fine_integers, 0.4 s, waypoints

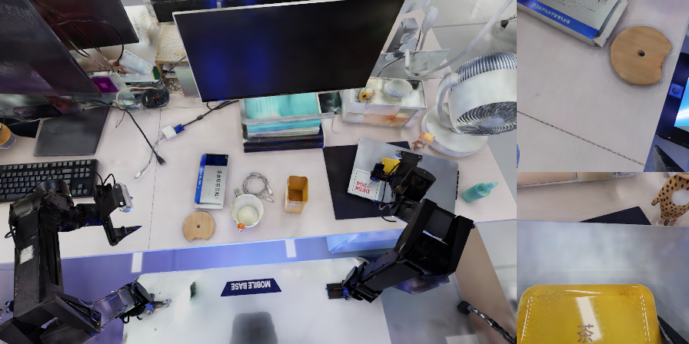R 362 -507 34, 78 -26 -57, -32 -95 0, 83. L 229 303 155, 25 -56 -79, -92 -39 -2, 87. Camera 3 -45 890, 40 -1 -91, -6 -100 -2
36223,-50681,3433,26241,-4412,13714,8326,22947,30331,15494,22350,-14925,7741,8680

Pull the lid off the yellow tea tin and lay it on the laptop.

36218,-50672,3439,26257,-4406,13698,6822,22819,31337,15624,21980,-14973,7436,8738
